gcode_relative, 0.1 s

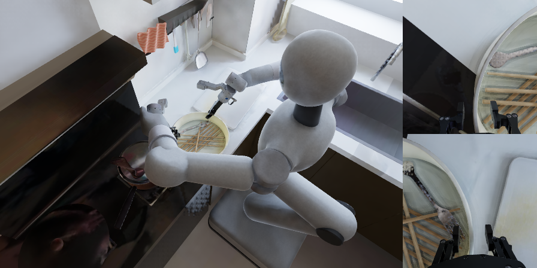R 429 -60 79, 35 30 -89, 34 -92 -17, 36. L 482 172 77, 1 -25 -97, -69 -70 18, 37. Camera -33 571 1105, 34 -42 -84, -77 -63 0

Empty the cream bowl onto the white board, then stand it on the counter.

T1 G91 G1 X0.6 Y0.7 Z-2.1 A0.0 B0.0 C0.0 S35.1
T2 G91 G1 X0.8 Y-0.3 Z-1.6 A0.1 B0.3 C0.0 S35.2
